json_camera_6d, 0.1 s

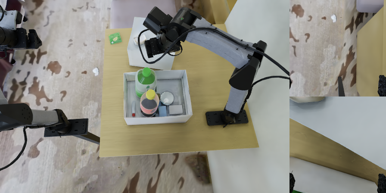R 60 -201 746, -17 3 99, 95 -26 17, 90. L -455 -206 659, -2 -13 99, 100 -7 1, 94. Camera 841, -1 -35 -94
{"right": {"position": [0.060, -0.201, 0.746], "rotation": [-0.260, -0.965, -0.017, 0.951, -0.259, 0.167], "gripper": 0.090}, "left": {"position": [-0.455, -0.206, 0.659], "rotation": [-0.070, -0.989, -0.132, 0.997, -0.071, 0.010], "gripper": 0.094}}

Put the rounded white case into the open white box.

{"right": {"position": [0.004, -0.254, 0.772], "rotation": [-0.291, -0.941, -0.175, 0.938, -0.316, 0.141], "gripper": 0.090}, "left": {"position": [-0.455, -0.206, 0.659], "rotation": [-0.070, -0.989, -0.132, 0.997, -0.071, 0.010], "gripper": 0.094}}
